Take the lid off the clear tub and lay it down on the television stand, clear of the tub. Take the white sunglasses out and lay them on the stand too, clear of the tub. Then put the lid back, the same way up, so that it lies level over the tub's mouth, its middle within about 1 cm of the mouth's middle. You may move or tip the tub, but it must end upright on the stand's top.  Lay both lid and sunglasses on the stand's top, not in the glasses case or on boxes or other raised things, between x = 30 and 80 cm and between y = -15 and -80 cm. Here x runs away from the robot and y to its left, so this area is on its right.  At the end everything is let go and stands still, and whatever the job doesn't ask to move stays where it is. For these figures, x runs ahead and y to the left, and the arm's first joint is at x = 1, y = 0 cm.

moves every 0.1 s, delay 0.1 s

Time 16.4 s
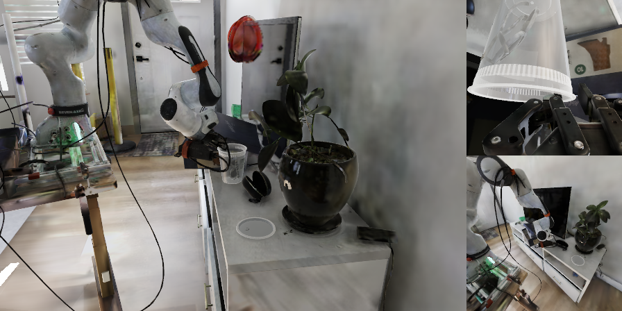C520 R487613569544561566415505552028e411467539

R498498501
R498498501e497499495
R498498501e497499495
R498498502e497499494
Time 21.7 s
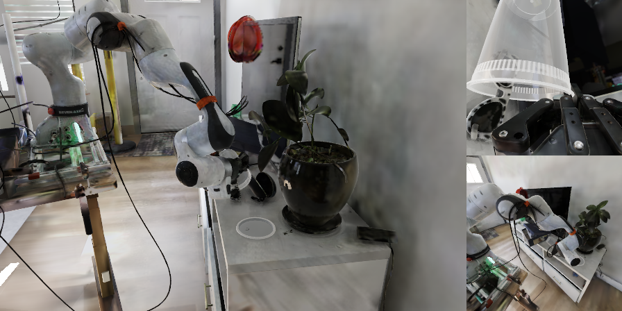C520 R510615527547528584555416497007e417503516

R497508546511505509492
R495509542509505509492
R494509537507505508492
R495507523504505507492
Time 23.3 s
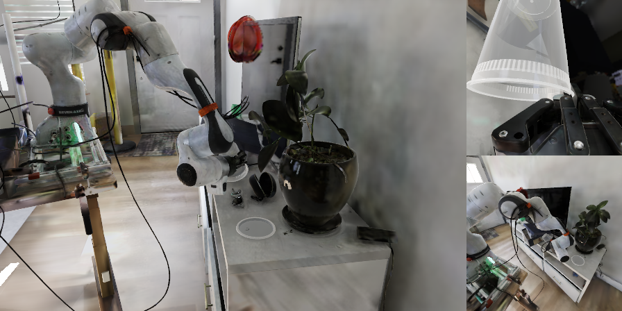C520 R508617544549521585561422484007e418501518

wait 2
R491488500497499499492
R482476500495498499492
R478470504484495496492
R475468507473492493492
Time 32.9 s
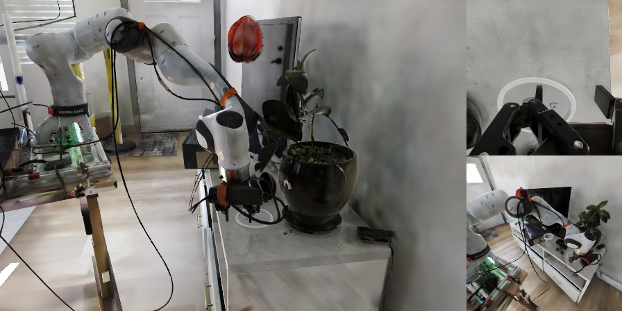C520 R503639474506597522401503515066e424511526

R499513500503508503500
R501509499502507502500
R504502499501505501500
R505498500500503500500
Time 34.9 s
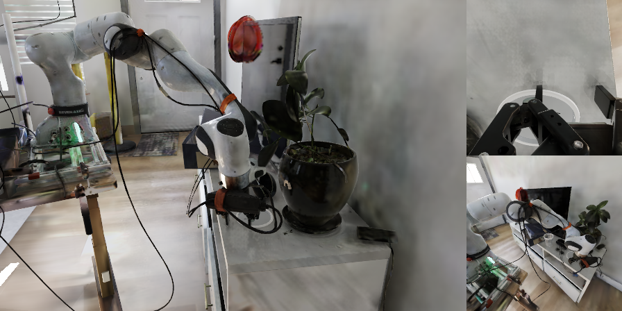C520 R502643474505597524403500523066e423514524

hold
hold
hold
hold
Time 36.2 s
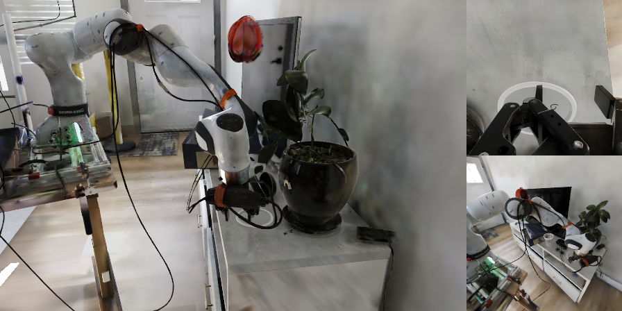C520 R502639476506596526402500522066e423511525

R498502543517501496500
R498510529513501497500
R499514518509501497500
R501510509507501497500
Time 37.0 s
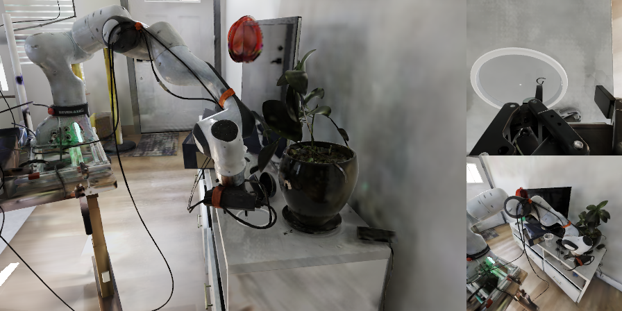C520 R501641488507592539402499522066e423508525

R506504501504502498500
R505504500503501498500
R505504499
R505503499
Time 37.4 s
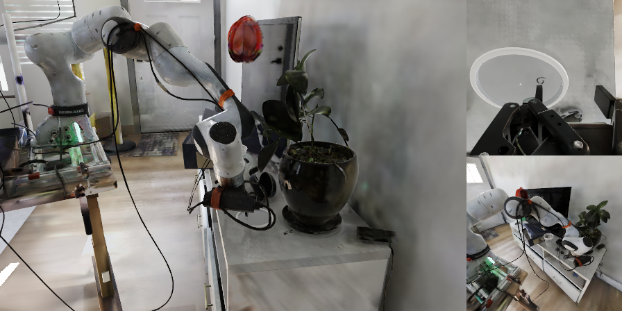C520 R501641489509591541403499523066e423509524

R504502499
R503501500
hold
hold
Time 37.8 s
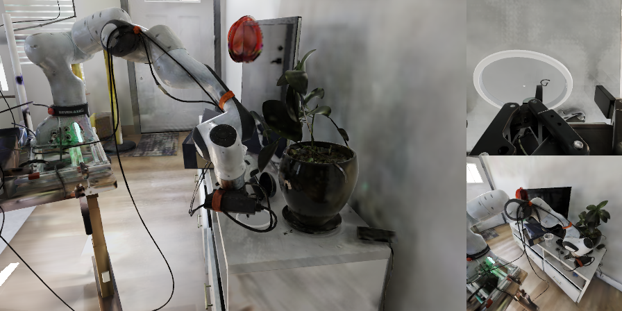C520 R502642489510590542403500523066e422511523

hold
hold
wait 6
R499500501500500501460
R499500501500500501460
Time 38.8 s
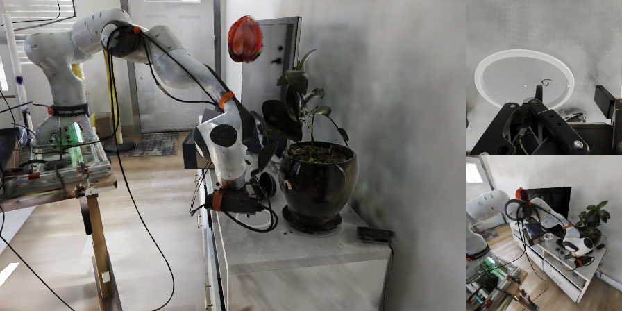C520 R502642489510590542403500523064e422511523

R499500501500500501460
R499500501500500500460
R499500500500500500460
R499500500500500500467
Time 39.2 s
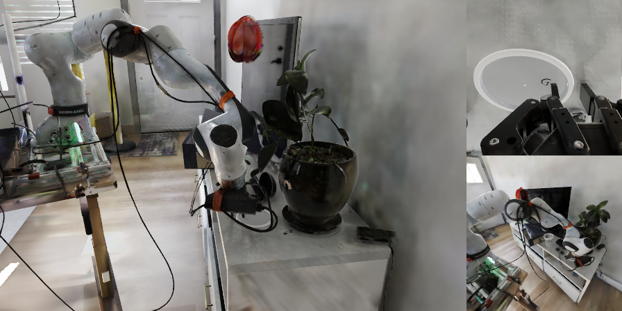C520 R502642489510590542403500523027e422511523

R499500500500500500477
R499501500500500500487
R493485500499500500490
R488470499499500500490
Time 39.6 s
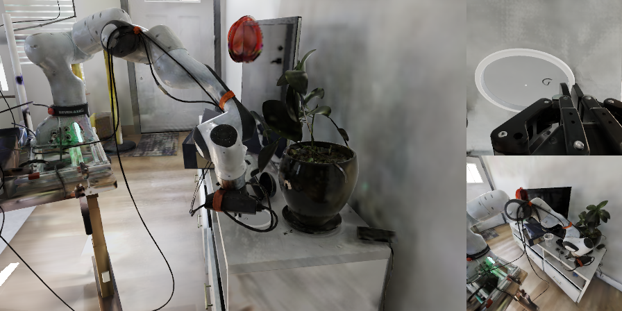C520 R502642489510590542403500523009e422510523

R480446504499500500491
R474425510
R472416532
R471416552
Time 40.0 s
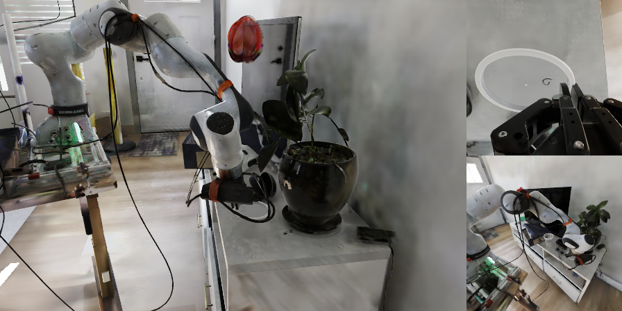C520 R500631488510591541403500523009e421500526

R472426573
R473438584
R474452589
R474460590
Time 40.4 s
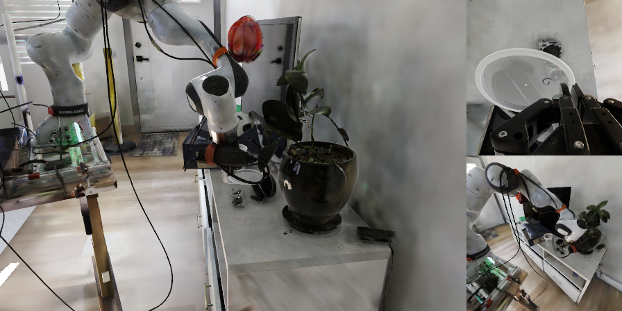C520 R496611506509590543402500521009e417478536

R474469589
R475473589499503500491e466451533
R476478586499503500491e467458529
R477480583499503499491
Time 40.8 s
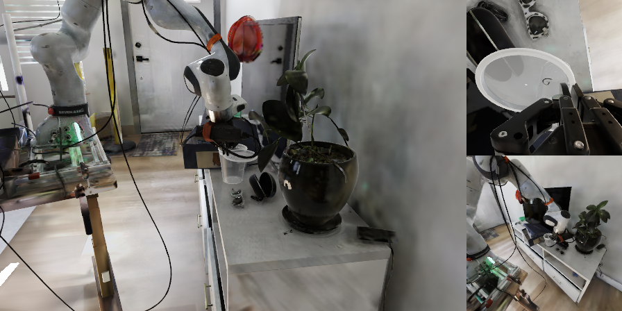C520 R491604534508590543402499520009e411464549

R480483573499503499491
R482485565498503498491
R486493548498502498491
R489500535498502498491
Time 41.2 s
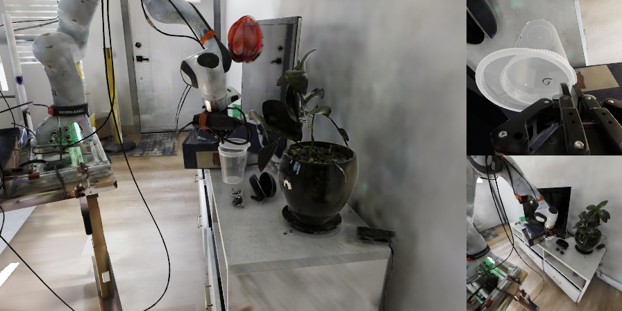C520 R487602558508590543402498521009e405457556

R493501517498502499491
R497499505498503499491
R501496498499503499491
R503495497499503498491
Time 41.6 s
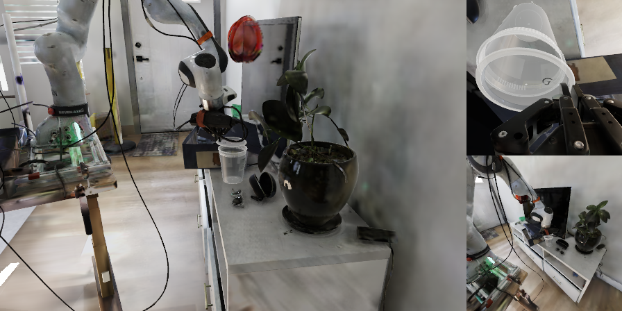C520 R484603565507590542402498521009e404456558

R503495497499502498491
R503495497
R501495498
R500495500
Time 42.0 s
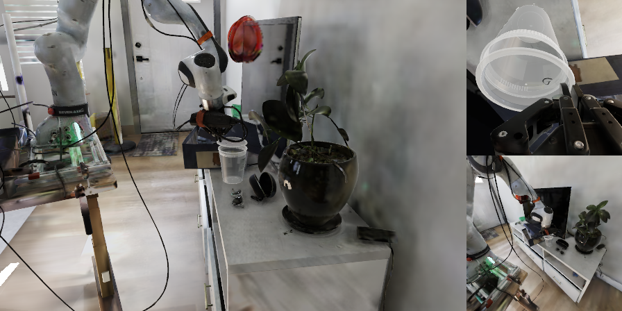C520 R484603564509591542402499522009e404456558

R499496501
R499497501
hold
hold
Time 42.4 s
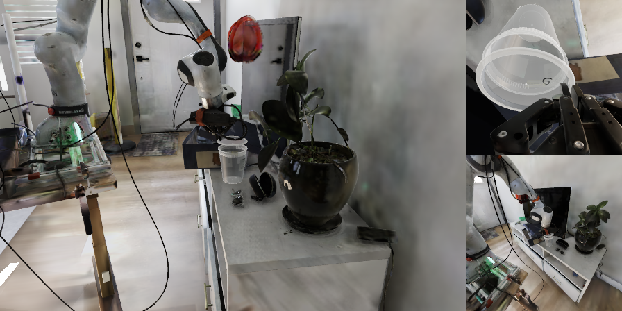C520 R484602564510591541403500523009e403455558

hold
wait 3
R501507499
R501514498
R501517497
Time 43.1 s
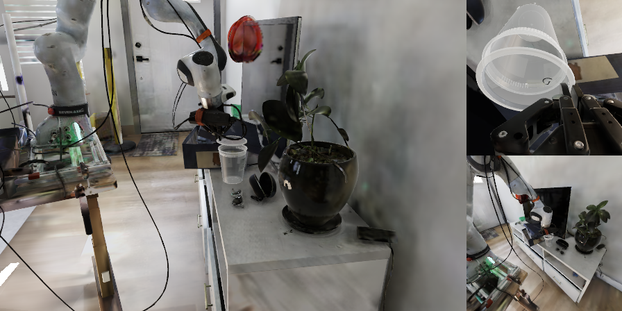C520 R484602564510590542403500523009e403455558

R501520497
R502521497
R503521498
R505517498
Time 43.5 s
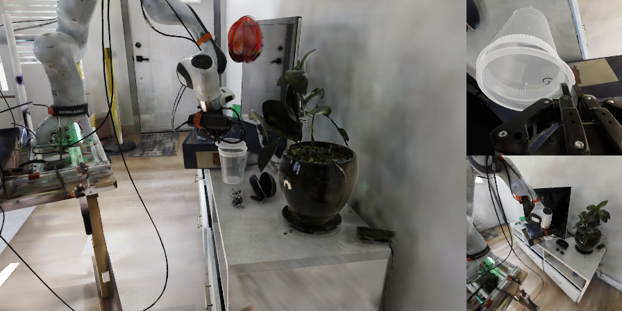C520 R483605564510590542403499524009e404456558

R506513498
R508510498
R509508498
R509507498
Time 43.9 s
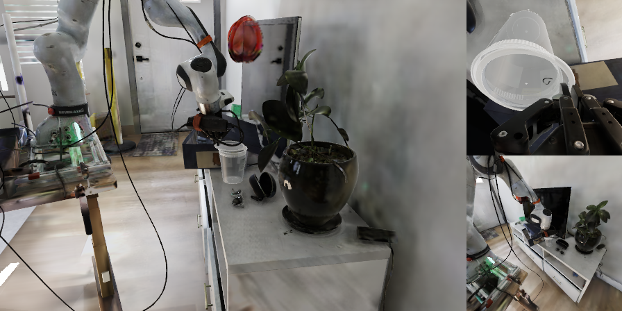C520 R482607564509591541403499524009e405457558

R509507498
R508507499
R505507499
R503505500
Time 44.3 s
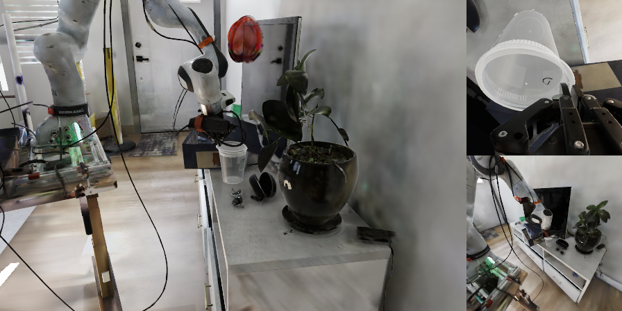C520 R484608564510591541403500523009e406458558

R501502500
hold
R498499500
R498499500
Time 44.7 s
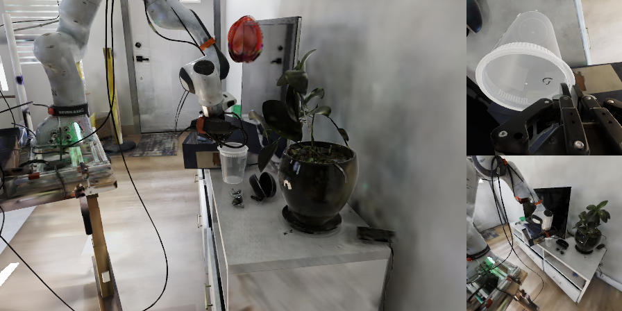C520 R485609563510591541403500523009e408459558

R498499500
R498499500
R498499500
R498499500
R498499500
R498499500
R498497500500500501540
R498494500500500501540
R498484500500500501540
R498474500500500501535
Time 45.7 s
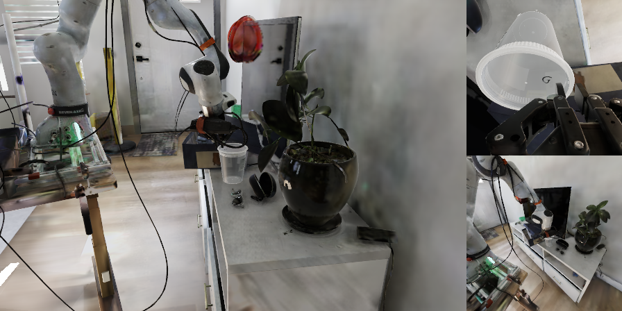C520 R485609563510591541403500523024e407459558

R502457496499505501526
R505443492499510502516
R512452482498521504507
R517467476497530505500
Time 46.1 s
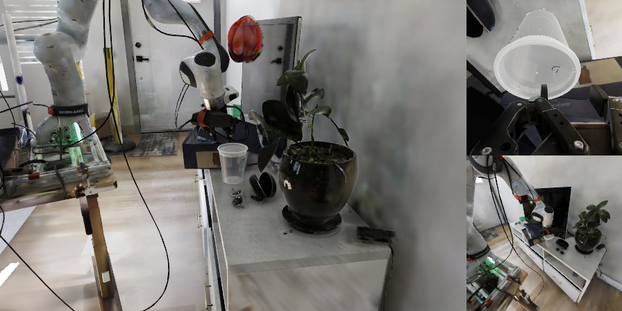C520 R489600561513591540404501529055e404456558

R520485470496536507500
R524499466495539507500
R529505465494540507500
R536508465494541507500
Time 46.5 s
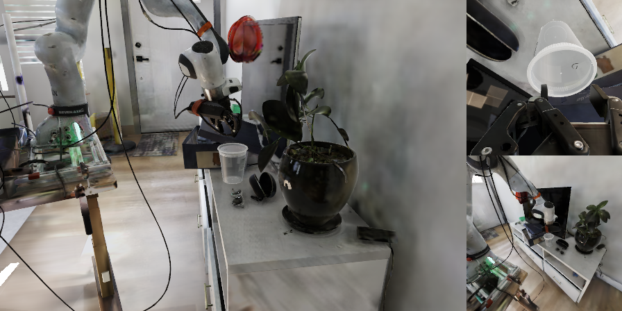C520 R494594552521592532420497560055e402454558

R540509464493541507500
R542510463493540506500
R541510466493537506500
R539509468493534505500
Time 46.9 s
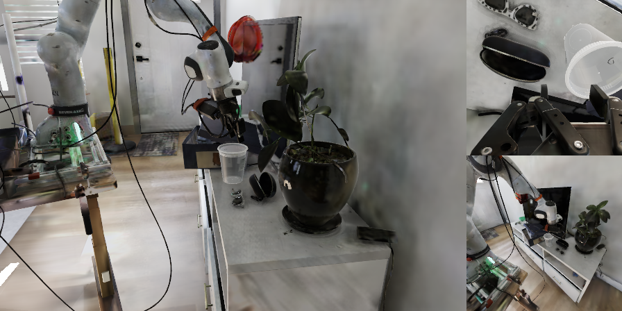C520 R503596541525595519452495587055e406458562

R535508472493529504500
R531506475494525503500
R523504484495517502500
R517502491496509501500
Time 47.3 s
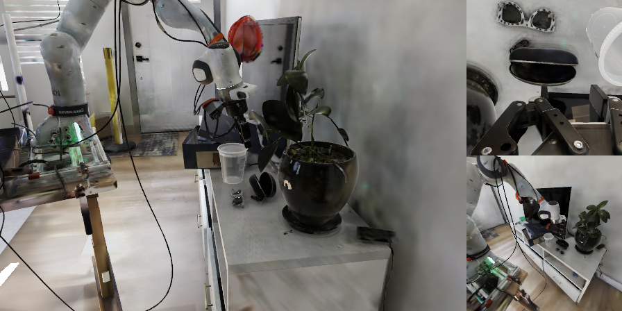C520 R510598533524597508479497598055e411464566

R511500496497504501500
R508499498497502501500
R507498498497501501500
R506497499
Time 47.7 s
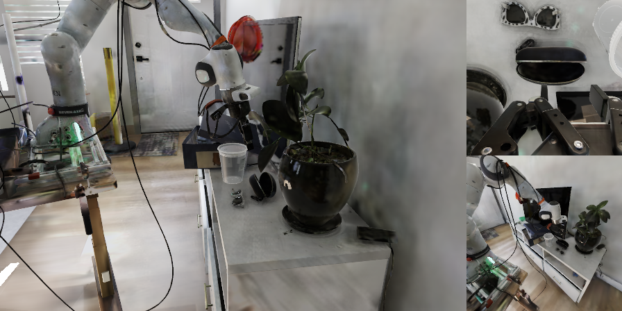C520 R512599532524597506485498599055e413466568

R505498501
R503500502
hold
hold
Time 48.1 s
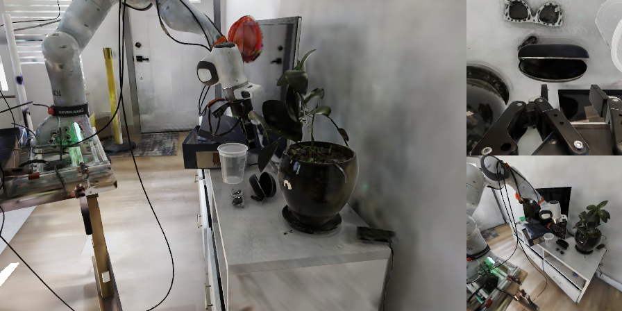C520 R514598532524597503485500599055e413467569

hold
hold
hold
hold
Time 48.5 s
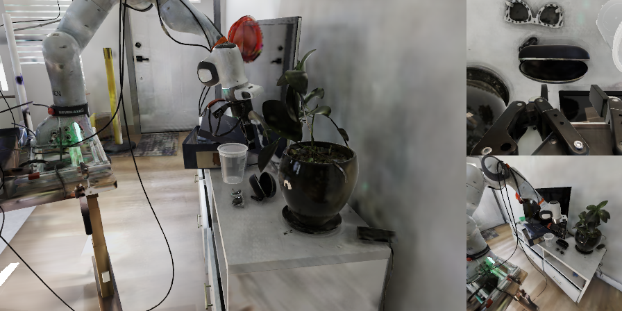C520 R514599532524597503485500599055e414468569

hold
R506514500
R513530499501500498500
R521549498
R528563496501501496500
R530565493500500495500
R530562493500500495500
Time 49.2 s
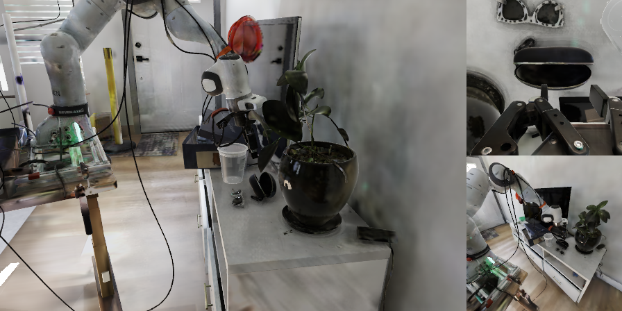C520 R517610532523597504486499599055e419476568

R525552494500500495500
R522541496500500495500
R517534497500500495500
R513530498500499496500
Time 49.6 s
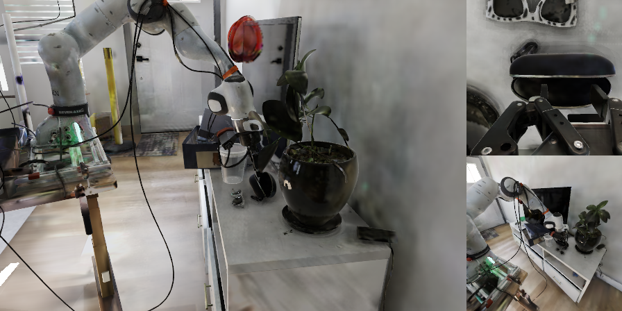C520 R521626531523597504486499599055e425489566

R505523496500498498500
R499517494499497499500
R494509493499495500500
R490504493499494502500
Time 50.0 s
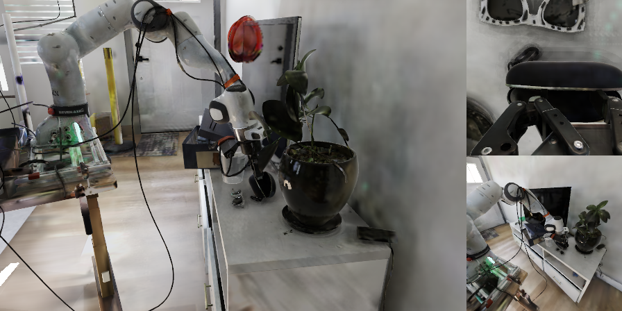C520 R521633530522597504485500599055e427495565

R487501493499494503500
R483501492499493505500
R480500492499493505500
R478500493499493505500e497490495
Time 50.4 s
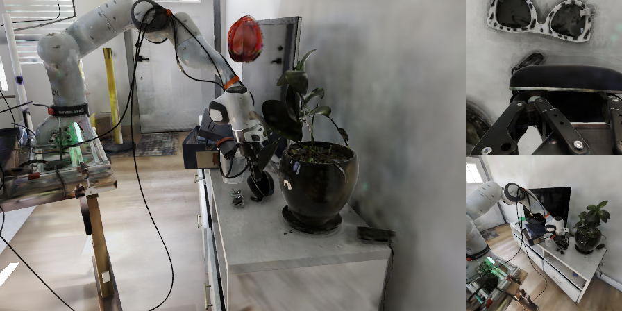C520 R519634529519598504480500598055e427495565

R481499496500495504500
R485498498500496503500
R489496500
R491495501
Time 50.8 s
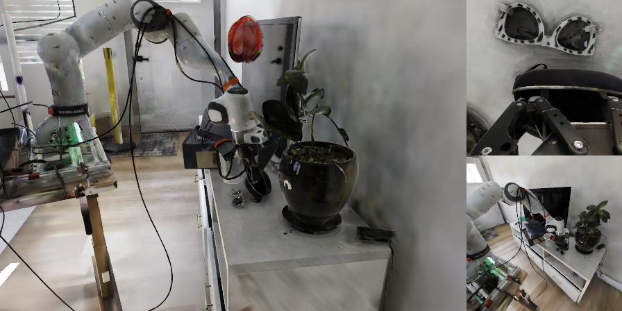C520 R516635527515599503476501597055e428495564

R492495501
R492495501
R493494501
R494494501
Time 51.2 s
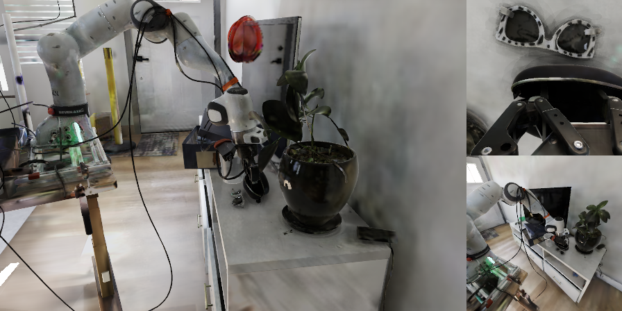C520 R515635527515599503475501597055e427495564

R497495501
R498497502
R500499502
R501501502
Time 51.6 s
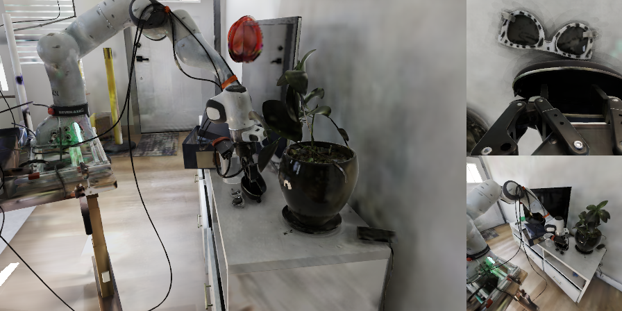C520 R514633527514599504474500597055e427493564

R501502501
R501502500
R502502499
R502501499
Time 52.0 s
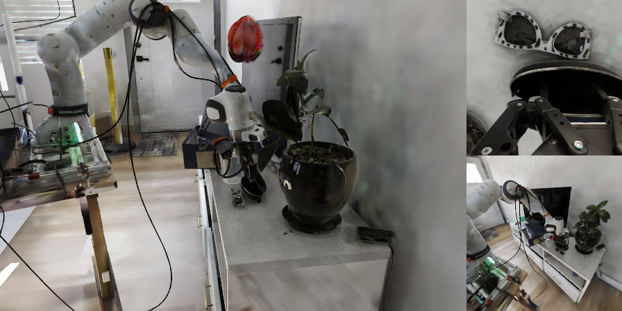C520 R514633527514599504474499597055e427492564

R502501499
R502501499
R502501499
R502501499
R507501500500501498500
R511501501
R516501502500501497500
R520502503500501496500
R522503503500502496500
R524505503500502496500
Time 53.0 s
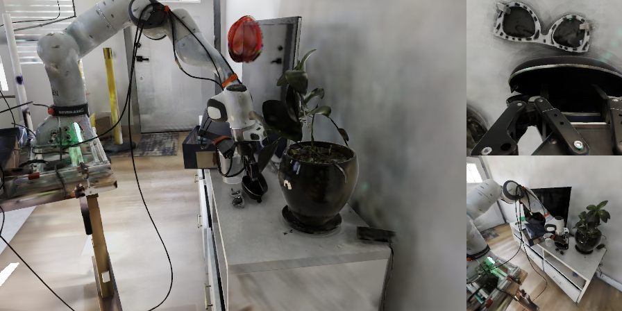C520 R516632529516599505474499597055e427493563

R524507502500503496500
R525509502500503496500
R524510501500503496500
R523510501500504496500
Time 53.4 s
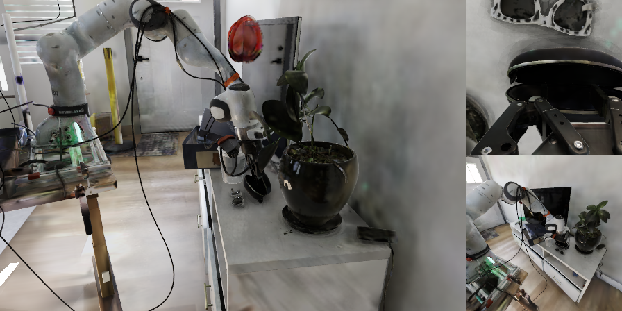C520 R521631530519598506474499596055e427494563

R518509500500504497500
R514509500500504498500
R511508500500503498500
R509508500500503498500
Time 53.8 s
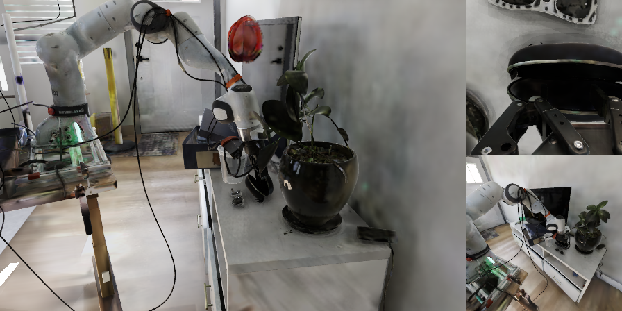C520 R524632530520598506474500597055e428496563

R508508500500503498500
R507507499500503498500
R506507499500503499500
R505505500
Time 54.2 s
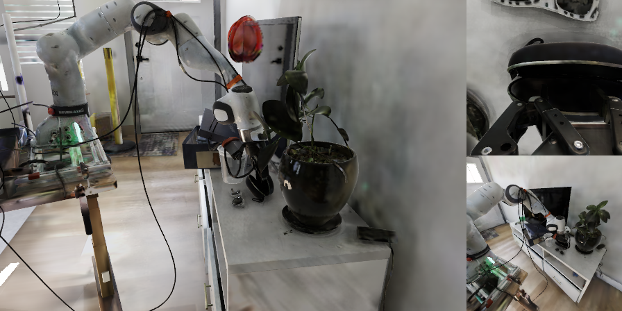C520 R525633530521598506475500597055e428497563

R503503500
hold
hold
R499498499
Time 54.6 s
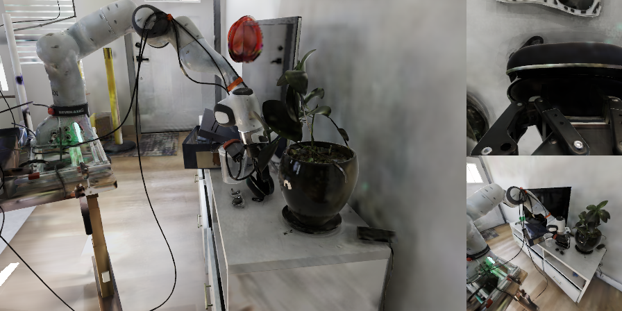C520 R526634530522597506477500597055e429499563

R499498499
R498498499
R498498499
R498499500
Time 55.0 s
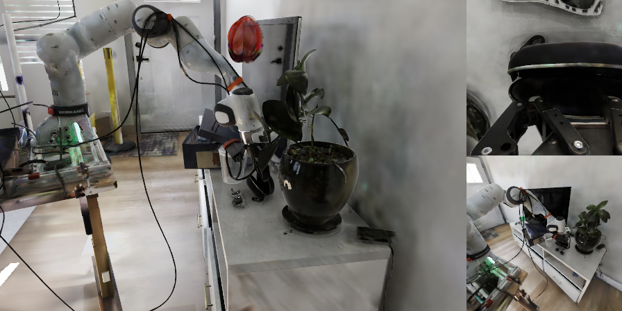C520 R526634530522597505477500597055e429499563

R498499501
R498499502
R498499502
R495496501
R491493501
R488487500
R485480501
R483465502
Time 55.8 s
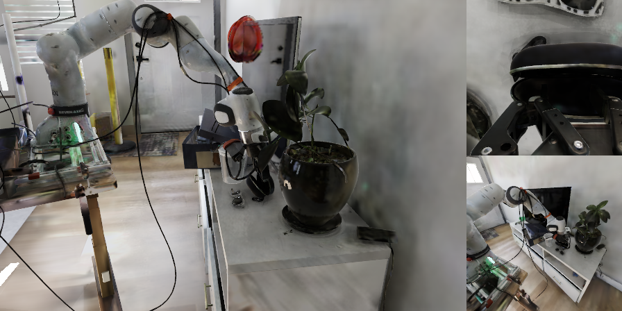C520 R526634529522597505477500597055e428498563

R480451503
R475436506
R470426510
R459425519501499502500
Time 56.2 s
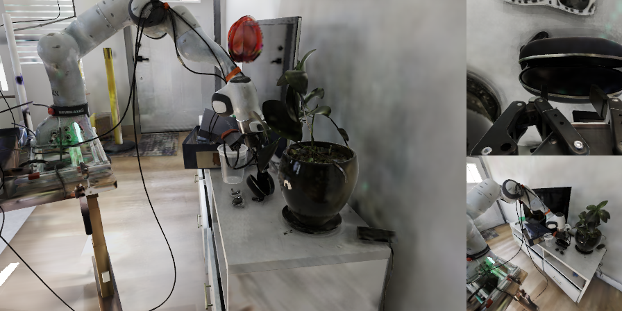C520 R525622528523597503479502598055e425489565

R450428527502499504500
R443441534502500505500
R439453538501501506500
R443466535501501506500
